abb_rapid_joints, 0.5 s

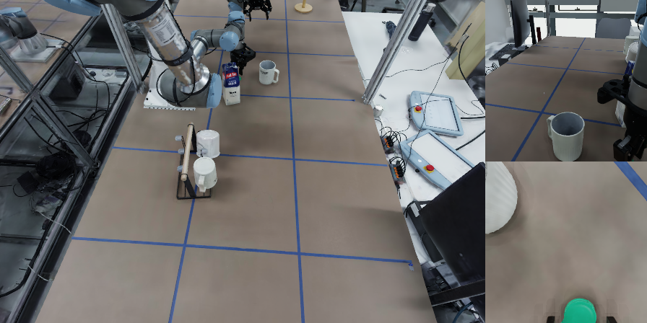R joints 15 -29 70 -87 100 120, 316 126 22, 0 0 -100, -66 -75 0, 50. L joints -46 -93 -91 -197 -120 -20, 419 315 231, 21 -86 -47, -97 -24 0, 88. Camera 413 -1071 916, -3 57 -82, 100 6 0
T_ROB_R: MoveAbsJ [15.1,-29.4,69.6,-87.0,99.9,119.6], vmax, fine, tool0;
T_ROB_R: g_MoveTo 50.3;
T_ROB_L: MoveAbsJ [-46.3,-92.9,-90.7,-196.7,-120.4,-20.2], vmax, fine, tool0;
T_ROB_L: g_MoveTo 87.6;

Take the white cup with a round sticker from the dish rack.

T_ROB_R: MoveAbsJ [16.7,-28.6,81.3,-99.7,101.0,118.4], vmax, fine, tool0;
T_ROB_R: g_MoveTo 25.6;
T_ROB_L: g_MoveTo 87.4;
